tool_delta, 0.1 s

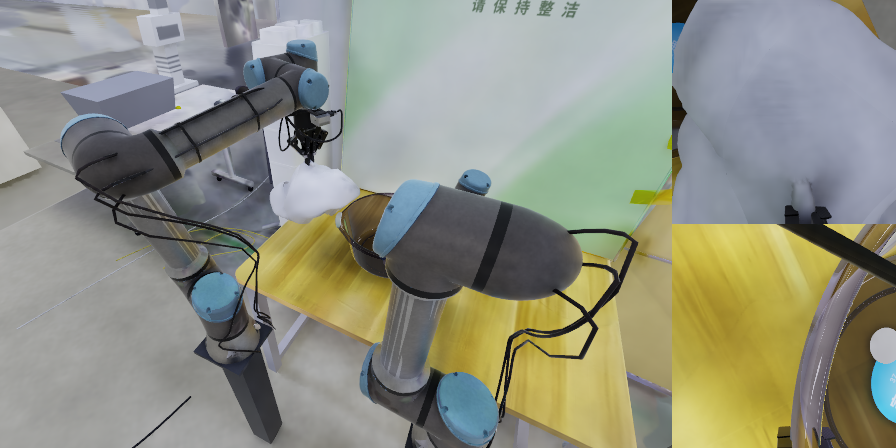R 311 744 742, -13 98 17, -58 -21 79, 15. L -85 489 889, 0 100 0, -81 0 -59, 9. Camera 886, 0 64 77, 100 1 0

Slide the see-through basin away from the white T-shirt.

R489477493500500502485 L508509508500500498491
